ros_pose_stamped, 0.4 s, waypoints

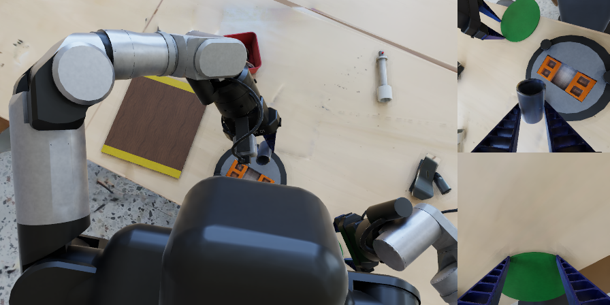R 112 -273 14, -6 11 -99, -87 -49 0, 70. L 294 -55 128, -43 -44 -78, -22 90 -38, 33. Camera 92 -1 983, 21 3 -98, 14 -99 0
right_pose: {position: {x: 0.1116, y: -0.2729, z: 0.0137}, orientation: {x: -0.863, y: 0.502, z: 0.054, w: 0.031}}
right_gripper: {position: 0.0697}
left_pose: {position: {x: 0.2938, y: -0.0553, z: 0.1283}, orientation: {x: 0.062, y: -0.942, z: 0.220, w: 0.245}}
left_gripper: {position: 0.0327}

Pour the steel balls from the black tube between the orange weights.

right_pose: {position: {x: 0.1116, y: -0.2730, z: 0.0137}, orientation: {x: -0.863, y: 0.502, z: 0.054, w: 0.031}}
right_gripper: {position: 0.0696}
left_pose: {position: {x: 0.2969, y: -0.0564, z: 0.1154}, orientation: {x: -0.068, y: -0.952, z: 0.163, w: 0.252}}
left_gripper: {position: 0.0000}
